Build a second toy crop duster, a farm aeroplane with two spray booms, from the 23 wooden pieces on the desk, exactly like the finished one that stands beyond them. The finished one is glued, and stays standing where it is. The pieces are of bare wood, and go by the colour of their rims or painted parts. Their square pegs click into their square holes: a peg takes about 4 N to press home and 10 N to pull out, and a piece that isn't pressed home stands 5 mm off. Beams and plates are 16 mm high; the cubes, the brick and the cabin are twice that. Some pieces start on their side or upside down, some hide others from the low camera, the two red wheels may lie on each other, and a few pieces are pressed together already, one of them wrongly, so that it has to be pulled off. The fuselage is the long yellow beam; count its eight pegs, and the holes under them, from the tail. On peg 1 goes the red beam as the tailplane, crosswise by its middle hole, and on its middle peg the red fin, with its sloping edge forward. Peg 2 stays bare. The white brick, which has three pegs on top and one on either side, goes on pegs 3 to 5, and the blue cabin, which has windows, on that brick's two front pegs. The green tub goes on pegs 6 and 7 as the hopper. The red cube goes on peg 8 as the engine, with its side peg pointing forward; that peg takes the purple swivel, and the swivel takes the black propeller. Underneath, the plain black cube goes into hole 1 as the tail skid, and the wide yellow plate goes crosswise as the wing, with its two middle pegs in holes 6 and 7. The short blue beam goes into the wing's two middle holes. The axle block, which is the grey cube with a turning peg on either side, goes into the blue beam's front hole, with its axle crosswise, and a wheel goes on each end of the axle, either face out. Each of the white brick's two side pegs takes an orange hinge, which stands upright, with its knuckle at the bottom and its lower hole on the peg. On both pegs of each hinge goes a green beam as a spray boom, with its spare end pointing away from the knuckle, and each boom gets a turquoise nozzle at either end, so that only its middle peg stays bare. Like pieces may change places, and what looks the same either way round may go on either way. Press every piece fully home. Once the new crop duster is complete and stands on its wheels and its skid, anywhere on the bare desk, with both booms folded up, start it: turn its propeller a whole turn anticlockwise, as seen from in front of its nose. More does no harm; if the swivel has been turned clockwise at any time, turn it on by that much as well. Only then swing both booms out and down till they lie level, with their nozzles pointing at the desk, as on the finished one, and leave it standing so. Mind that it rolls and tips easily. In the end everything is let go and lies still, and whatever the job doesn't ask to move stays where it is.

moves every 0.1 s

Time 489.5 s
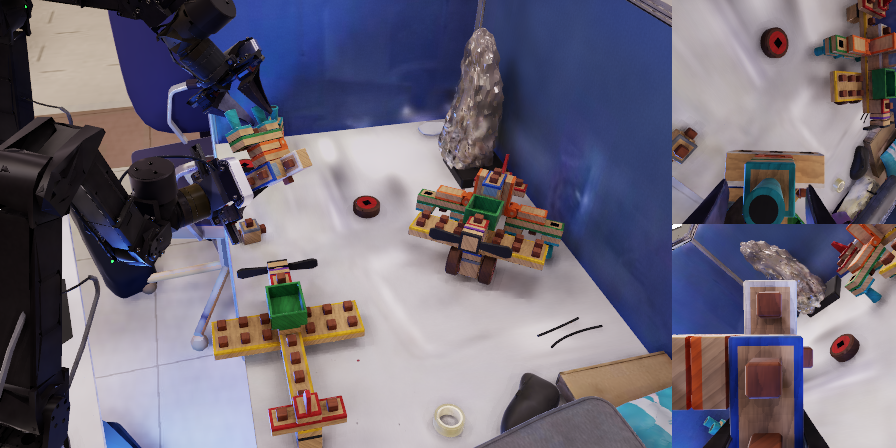C539 R470651466580503561539573444031 L470632481563578496574439471045

R496496504502497500490 L500503497
R498496502 L500503497
R499496501 L496497499
R500496501 L491491500
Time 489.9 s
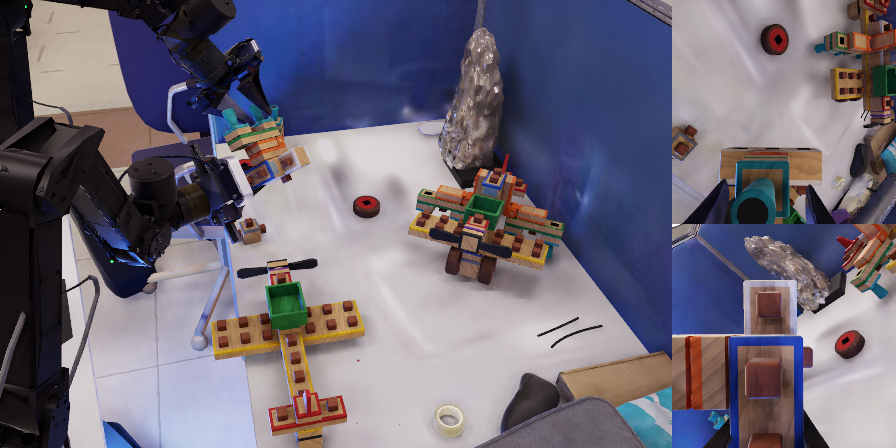C539 R469650467578503562540574446031 L469632481562578495574440471045

R500497500 L485483502
R500498500 L482476502
L478470503
L474467504
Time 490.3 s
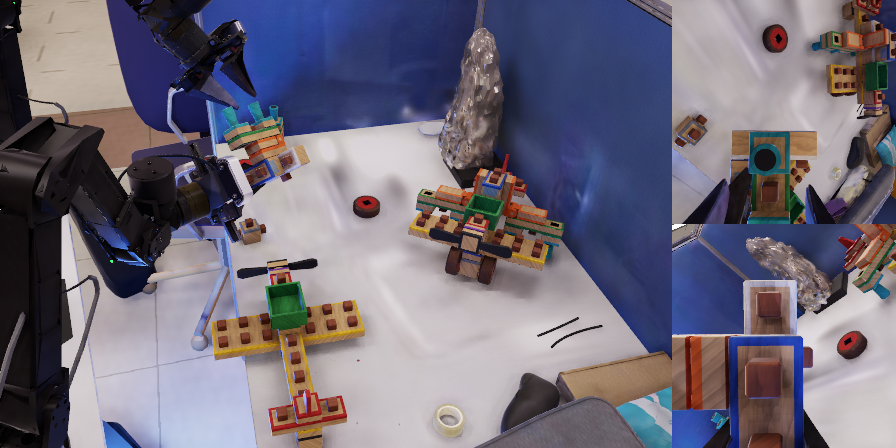C539 R469650467578502562540574446031 L464625481562578495574439471045

L481478503
L491492501
L498502500
L499502500
